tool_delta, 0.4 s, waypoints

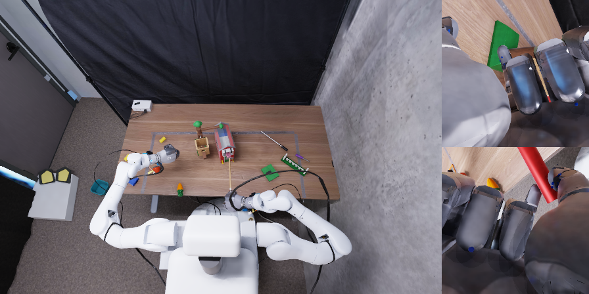R 34 1276 322, -7 82 57, 99 10 -2, 13, tips -52 -152 231, -51 -173 232, -28 -145 135, -6 -146 132, 13 -153 122. L -334 1286 633, -15 55 82, 97 -8 23, 51, tips -75 137 219, -75 199 220, -37 152 123, -16 154 122, 3 162 113. Camera 1455, -2 89 46, 100 2 0

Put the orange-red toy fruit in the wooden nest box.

R500500500500500500493t500500500i500500500 L509483516499506502502i500500500r500500500
